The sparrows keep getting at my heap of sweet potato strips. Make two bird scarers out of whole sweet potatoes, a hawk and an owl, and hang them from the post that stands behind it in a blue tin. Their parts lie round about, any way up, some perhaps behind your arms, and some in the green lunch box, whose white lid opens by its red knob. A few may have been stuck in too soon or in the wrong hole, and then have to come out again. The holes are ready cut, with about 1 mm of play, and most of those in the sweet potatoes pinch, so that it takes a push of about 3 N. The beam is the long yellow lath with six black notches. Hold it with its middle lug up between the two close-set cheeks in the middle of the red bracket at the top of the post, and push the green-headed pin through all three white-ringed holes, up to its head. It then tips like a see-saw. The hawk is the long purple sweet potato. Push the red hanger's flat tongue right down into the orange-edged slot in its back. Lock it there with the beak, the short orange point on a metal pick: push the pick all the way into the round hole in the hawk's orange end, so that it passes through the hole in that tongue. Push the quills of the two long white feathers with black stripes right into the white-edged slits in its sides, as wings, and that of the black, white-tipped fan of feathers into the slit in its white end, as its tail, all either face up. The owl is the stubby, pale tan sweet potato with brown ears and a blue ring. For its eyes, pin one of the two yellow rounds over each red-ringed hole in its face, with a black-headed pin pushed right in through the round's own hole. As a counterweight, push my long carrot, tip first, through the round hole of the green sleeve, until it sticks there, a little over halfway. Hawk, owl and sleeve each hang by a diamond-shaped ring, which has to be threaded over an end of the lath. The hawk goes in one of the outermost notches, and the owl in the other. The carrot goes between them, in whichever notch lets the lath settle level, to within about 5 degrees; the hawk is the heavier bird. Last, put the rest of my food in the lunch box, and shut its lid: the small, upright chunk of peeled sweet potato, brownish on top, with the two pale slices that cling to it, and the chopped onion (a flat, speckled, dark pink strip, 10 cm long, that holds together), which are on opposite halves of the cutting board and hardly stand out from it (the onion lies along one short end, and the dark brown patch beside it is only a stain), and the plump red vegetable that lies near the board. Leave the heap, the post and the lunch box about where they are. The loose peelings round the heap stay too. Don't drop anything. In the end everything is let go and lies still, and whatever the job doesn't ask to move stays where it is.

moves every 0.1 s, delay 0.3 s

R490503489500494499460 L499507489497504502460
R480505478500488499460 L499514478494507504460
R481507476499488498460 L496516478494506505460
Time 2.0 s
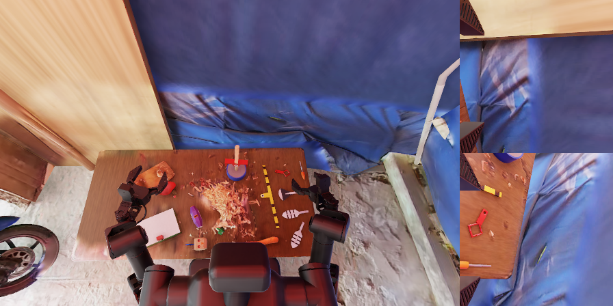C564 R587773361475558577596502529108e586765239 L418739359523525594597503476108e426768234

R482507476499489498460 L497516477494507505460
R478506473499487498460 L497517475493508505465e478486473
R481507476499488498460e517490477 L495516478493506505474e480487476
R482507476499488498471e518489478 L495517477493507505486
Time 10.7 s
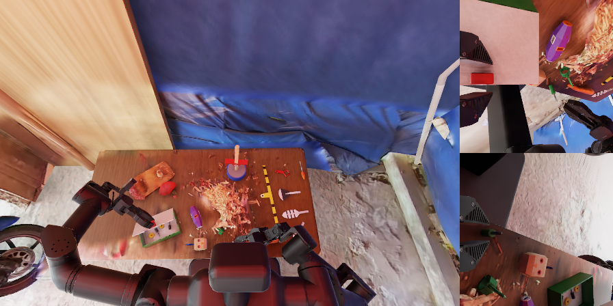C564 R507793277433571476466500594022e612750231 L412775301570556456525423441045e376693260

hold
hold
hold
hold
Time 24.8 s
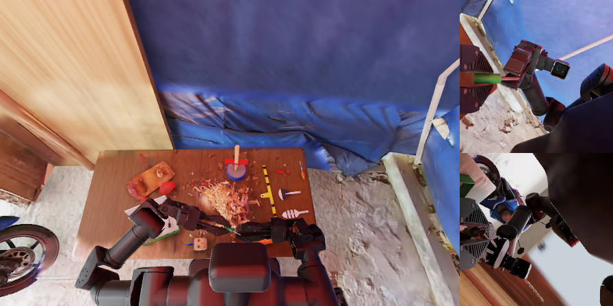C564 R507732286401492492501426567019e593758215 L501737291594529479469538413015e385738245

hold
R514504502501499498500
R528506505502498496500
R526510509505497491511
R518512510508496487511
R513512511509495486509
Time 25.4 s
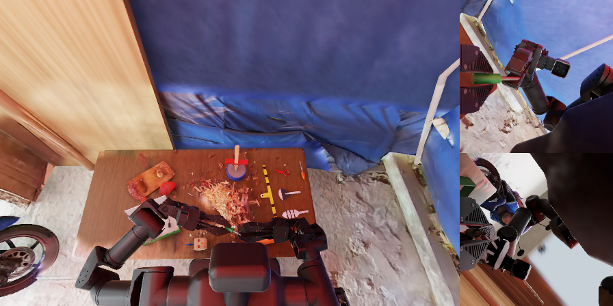C564 R510732286401494491499425566020e595758217 L501737291594529479469538413015e385738245

R512512511510494485500
R511513513510494484500e528486536
R511515515510494484500e530481538
R511519518510494483500
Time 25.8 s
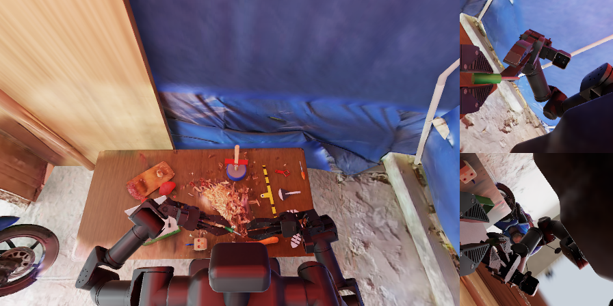C564 R518738289402513484480421558030e605755225 L501737291594529479469538413015e385738245

R511520521510494483500
R511520525510494484500e517479543
R512522527510493485500e517475544
R509515517506495490500
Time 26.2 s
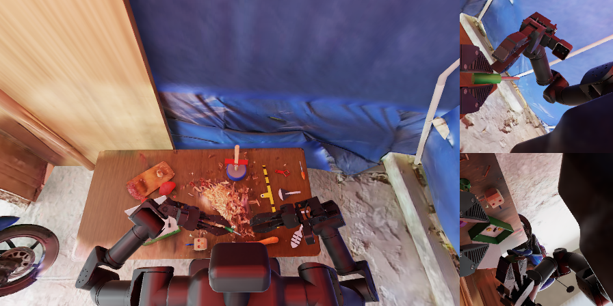C564 R523745295410538480457422545031e615749239 L501737291594529479469538413015e385738245

R507514518506496491500
R509519523507495487500e504484531
R506513519506497491500e508480527
R508514520506496490500
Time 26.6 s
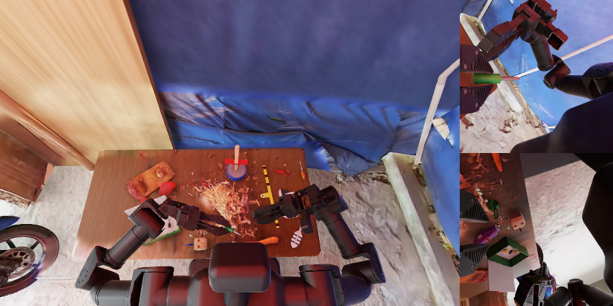C564 R527752303420556478440427533031e620742253 L501737291594529479469538413015e385738245

R510521523507495488500
R506515522506496491500e497488525
R505514523506496491500e498485525
R511520527507495487500
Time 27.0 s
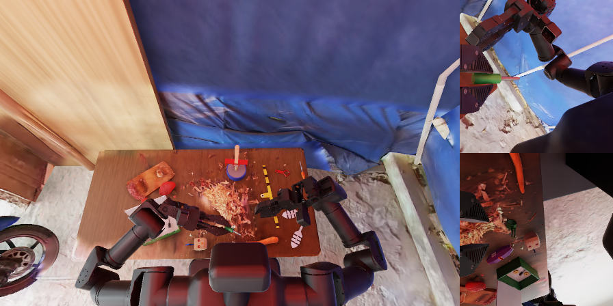C564 R531760311432570480427436524031e621737263 L501737291594529479469538413015e385738245

R507517524506496490500
R505516524506496491500
R508519527507496489500e491487524
R506518526506496490500e492484525
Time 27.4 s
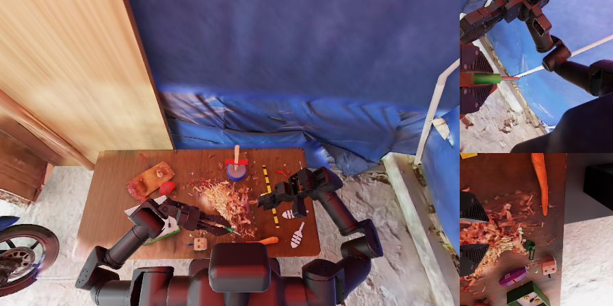C564 R535767321445581482417446514031e618733273 L501737291594529479469538413015e385738245

R510519527506496490500
R508520528506496490500
R506521529505496490500e482490524
R503512519503497494500e492486518
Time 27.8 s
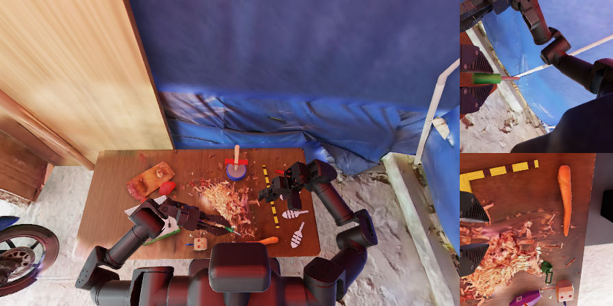C564 R539775331458590487409458505031e614730281 L501737291594529479469538413015e385738245

R506512520504497494500
R508517526505497492500
R506521529505497491500
R502513519503497494500e488486517
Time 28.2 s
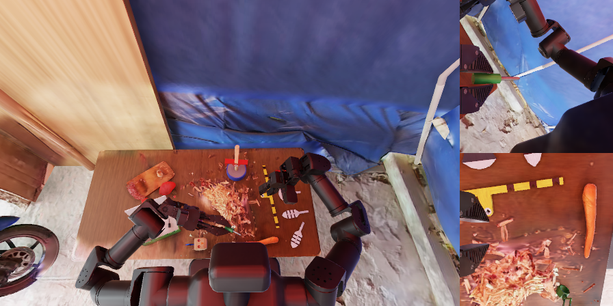C564 R542782341469595491405469499031e609727289 L501737291594529479469538413015e385738245

R503513519503497495500e488483517
R511517527505497491500
R508519528504497491500
R501512519502498495500
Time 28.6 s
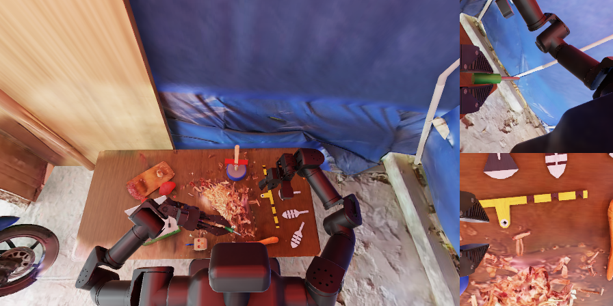C564 R545788350479598496403479493031e602725296 L501737291594529479469538413015e385738245

R501509516502498496500e485489512
R503510516503498495500e487488510
R505508515503498495500
R502507511502498497500
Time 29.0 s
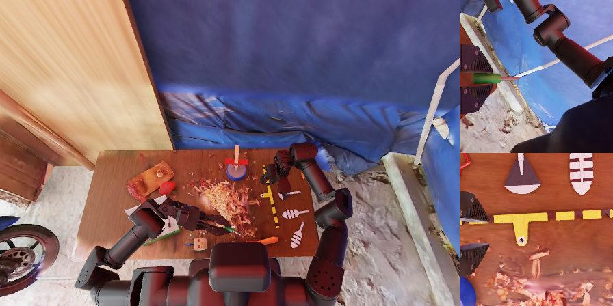C564 R548795359489599500401489489031e594722302 L501737291594529479469538413015e385738245

R502506509501499497500
R500504508501499498500
R500503507501499498500
R500503506
